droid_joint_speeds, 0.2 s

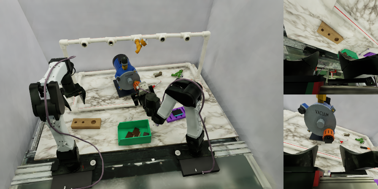R joints 46 106 29 78 35 -15, 359 -76 133, 98 20 1, 19 -95 25, 78. L joints 0 98 89 -81 0 -31, 277 291 170, 0 1 -100, 52 -85 0, 72. Camera -425 22 886, 71 -9 -70, -12 -99 0

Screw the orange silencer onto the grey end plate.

[0.00, -0.02, -0.01, 0.00, 0.00, 0.00, 0.10, 0.00, 0.00, 0.00, 0.00, 0.00, 0.00, 0.15]
